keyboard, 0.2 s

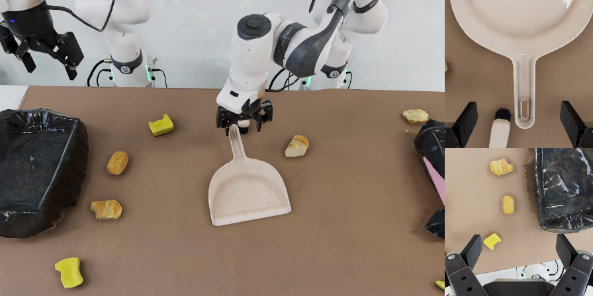R -342 475 538, -4 100 -1, -98 -4 20, 88. L 70 733 601, -1 100 2, -98 0 -18, 87. Camera 880, 1 80 60, 100 -2 0

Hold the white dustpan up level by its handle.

L> a6 f11 w2
